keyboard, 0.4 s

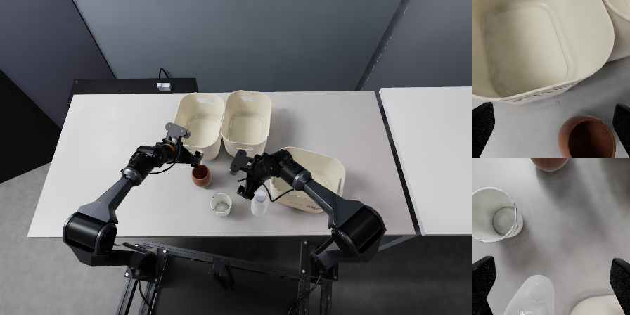R 21 882 375, -39 91 15, 42 3 91, 98. L -186 882 486, 29 79 53, 90 -4 -43, 99. Camera 1045, -1 89 46, 100 2 0

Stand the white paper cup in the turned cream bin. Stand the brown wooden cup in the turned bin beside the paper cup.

R> a38 f14 s25 e1 L> d19 f18 s25 e2
